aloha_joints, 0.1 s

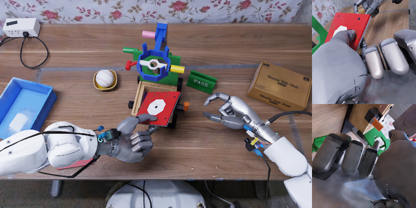R joints -75 -41 -1 -101 13 19 18, 485 -173 161, 13 94 -31, -97 19 17, 25, tips -46 -143 234, -44 -177 234, -19 -143 134, -1 -140 129, 18 -149 122. L joints -18 72 106 -132 -161 3 29, 438 -10 198, 51 -85 12, -43 -37 -82, 6, tips -52 157 220, -52 171 222, -29 149 127, -8 150 123, 8 157 114. Camera 149 -4 863, 46 -1 -89, -4 -100 -1
[-0.312, 1.254, 1.850, -2.303, -2.816, 0.044, 0.511, 0.06, -0.052, 0.157, 0.220, -0.052, 0.171, 0.222, -0.029, 0.149, 0.127, -0.008, 0.150, 0.123, 0.008, 0.157, 0.114, -1.302, -0.709, -0.024, -1.754, 0.228, 0.331, 0.307, 0.27, -0.046, -0.143, 0.234, -0.044, -0.177, 0.234, -0.019, -0.143, 0.134, -0.001, -0.140, 0.129, 0.018, -0.149, 0.122]

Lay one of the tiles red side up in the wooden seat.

[-0.322, 1.157, 1.862, -2.340, -2.752, -0.182, 0.662, 0.00, -0.053, 0.157, 0.221, -0.052, 0.171, 0.222, -0.029, 0.149, 0.127, -0.008, 0.150, 0.123, 0.008, 0.157, 0.114, -1.329, -0.682, -0.036, -1.787, 0.062, 0.285, 0.149, 0.29, -0.046, -0.143, 0.234, -0.044, -0.177, 0.234, -0.019, -0.143, 0.134, -0.001, -0.140, 0.129, 0.018, -0.149, 0.122]
